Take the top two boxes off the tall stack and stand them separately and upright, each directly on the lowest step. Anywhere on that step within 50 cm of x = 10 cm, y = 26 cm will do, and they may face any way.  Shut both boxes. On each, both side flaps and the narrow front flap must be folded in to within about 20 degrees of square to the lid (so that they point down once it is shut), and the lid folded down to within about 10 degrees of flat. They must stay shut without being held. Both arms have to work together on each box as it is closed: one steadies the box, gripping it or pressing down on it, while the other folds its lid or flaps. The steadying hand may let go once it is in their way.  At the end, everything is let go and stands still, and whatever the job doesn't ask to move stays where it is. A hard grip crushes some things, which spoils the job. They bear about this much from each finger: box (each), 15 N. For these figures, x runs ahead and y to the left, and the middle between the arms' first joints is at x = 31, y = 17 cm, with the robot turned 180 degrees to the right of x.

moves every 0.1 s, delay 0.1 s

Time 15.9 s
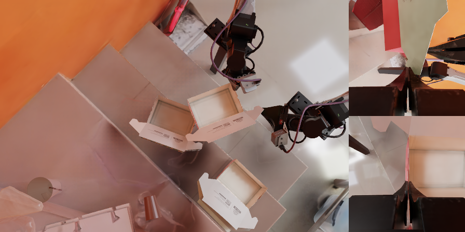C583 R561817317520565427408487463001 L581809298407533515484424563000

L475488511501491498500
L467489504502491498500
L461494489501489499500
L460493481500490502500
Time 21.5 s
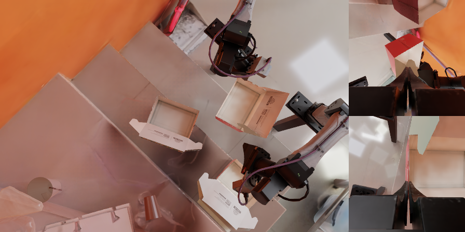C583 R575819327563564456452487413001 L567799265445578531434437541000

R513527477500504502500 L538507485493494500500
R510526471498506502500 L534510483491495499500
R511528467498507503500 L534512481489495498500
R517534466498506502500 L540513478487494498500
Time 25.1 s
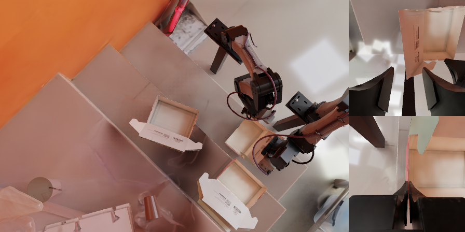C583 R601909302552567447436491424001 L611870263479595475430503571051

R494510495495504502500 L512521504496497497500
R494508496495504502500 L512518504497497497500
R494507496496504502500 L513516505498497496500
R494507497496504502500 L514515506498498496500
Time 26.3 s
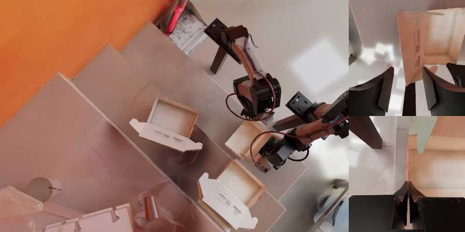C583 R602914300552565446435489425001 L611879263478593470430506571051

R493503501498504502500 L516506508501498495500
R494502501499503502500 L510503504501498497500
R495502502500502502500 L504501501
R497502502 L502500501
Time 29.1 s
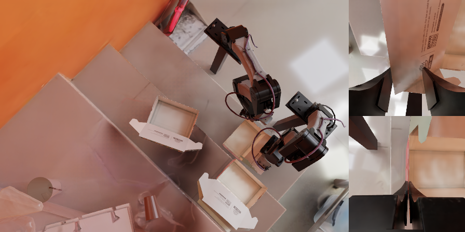C583 R600914299550564442433486427001 L622902265492595471428515568052

L489515480492502503500
L487514483493502504500
L488513485493502503500
L487509487494502503500
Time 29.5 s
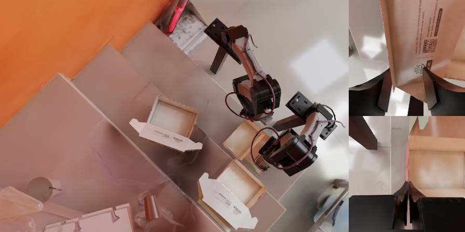C583 R600914299550564442433486427001 L622907264493595469428517567052

L487506489494502503500
L492491485498502507511
L497478481503501512511
L497467479505502515508
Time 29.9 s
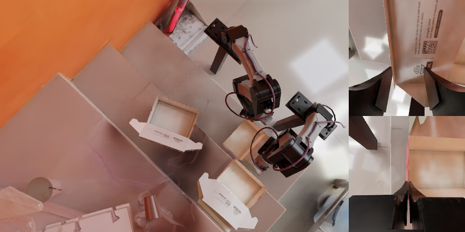C583 R600914299550564442433486427001 L622908262492594467427517567060

L498462485507504515500
L500468497511509513500
L503474505514510512500
L513486501516509512500
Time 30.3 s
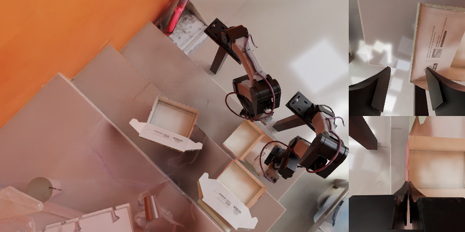C583 R600914299550564442433486427001 L623896253481593468422506563064

L517495495516509514500
L514508488515510516500
L509517487513511517500
L502530496514512518460
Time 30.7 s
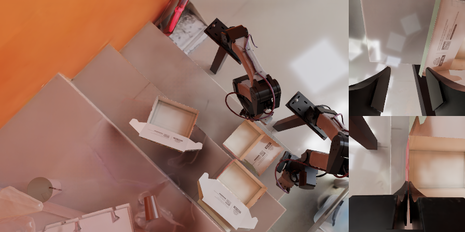C583 R600914299550564442433486427001 L632896248473594480421490561064

L498537503514511519460
L494525504510509517460
L486524507509507517475
L480526511509506519482
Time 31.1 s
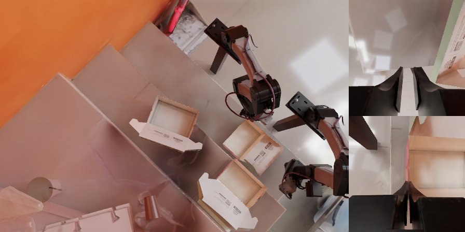C583 R600914299550564442433486427001 L635907247461592494426473562009

L480526511509505518500
L473516521511503519500
L465505526512502521500
L465500525511502520500
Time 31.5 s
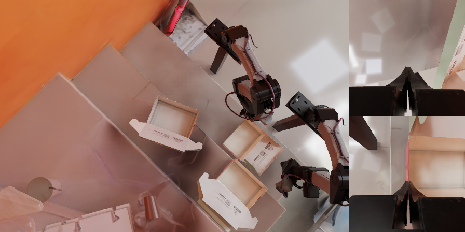C583 R600914299550564442433486427001 L631915250451587503432459560000

L465488527514501521500
L465474527516500523500
L471474520514500520500
L474466518510500515500
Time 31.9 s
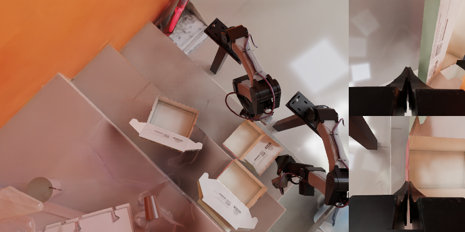C583 R600914299550564442433486427001 L624914257439578513439443556000

L475458517506500511500
L478460513504500510500
L474460517506499510500
L471463520507498510500
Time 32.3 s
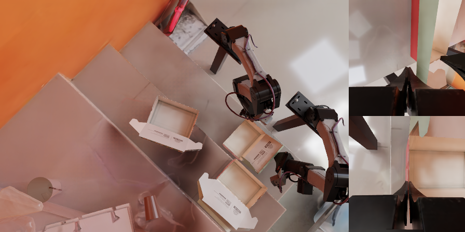C583 R600914299550564442433486427001 L620906260436575517444439555000

L473466520507498510500
L468470521507497512500
L466477516506496512500
L466480516505496513500
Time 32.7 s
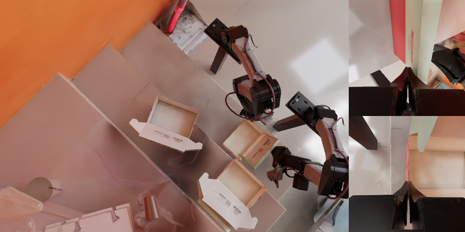C583 R600914299550564442433486427001 L614899269433571523446433551000

L472482508503497512500
L475487502502496512500
L475490499501496512500
L476492503502497512500
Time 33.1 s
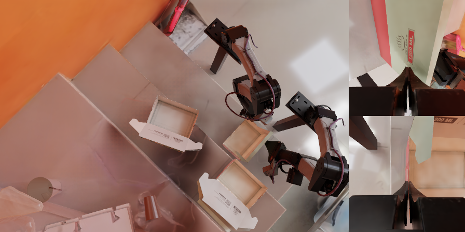C583 R600914299550564442433486427001 L608897273430567524448429547000

L480493506503499511500
L483494508504498510500
L485494508504498509500
L485494510504499509500
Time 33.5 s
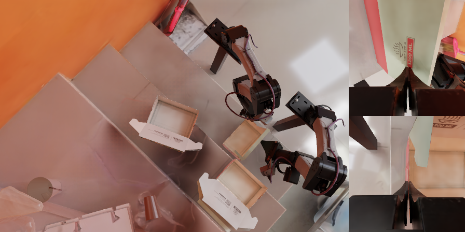C583 R600914299550564442433486427001 L604897274428565523450427547000

L485494510505500509500
L485494510505500509500
L486494510505500510500
L488493508504499509500
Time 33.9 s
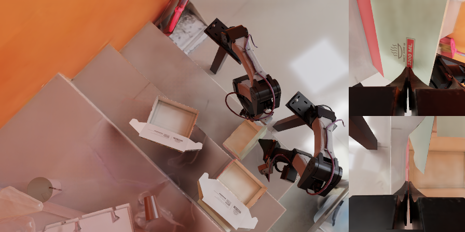C583 R600914299550564442433486427001 L602898276426563525451425545000

L490493507503499508500
L492492506503500508500
L492492505503500507500
L493492506503501507500
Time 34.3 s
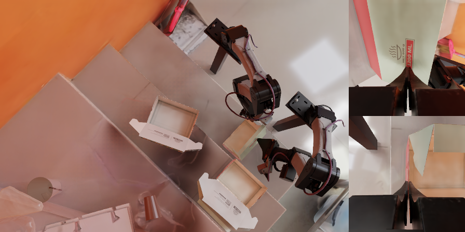C583 R600914299550564442433486427001 L601898276425562524452424544000

L493493505503501507500
L494494506502501506500
L496495504502501505500
L497496502501500503500
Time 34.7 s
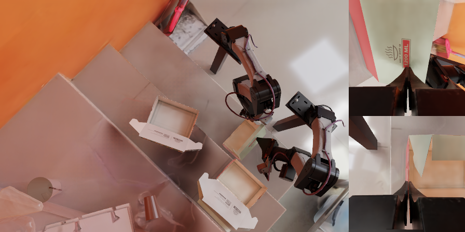C583 R600914299550564442433486427001 L600897277423558526455422543000

L499498501
hold
hold
hold
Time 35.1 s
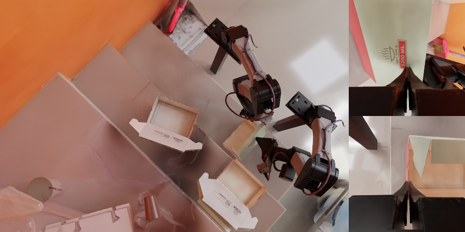C583 R600914299550564442433486427001 L599896278421556526457420542000

hold
R499500500500500500523
R500500500500500500523
R500500499500500500515
R500498498
R500498498
